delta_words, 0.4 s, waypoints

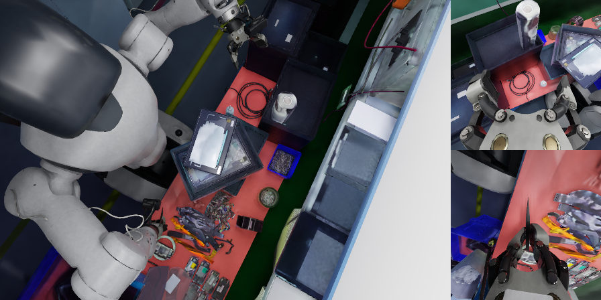R -282 1055 -66, 2 96 26, 100 0 -7, 8. L 96 739 515, 54 56 -63, -77 2 -64, 121. Camera 1098, 0 97 23, 100 0 0

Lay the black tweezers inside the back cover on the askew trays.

R right 1 up 14 near 1 tipaway 0 close 8
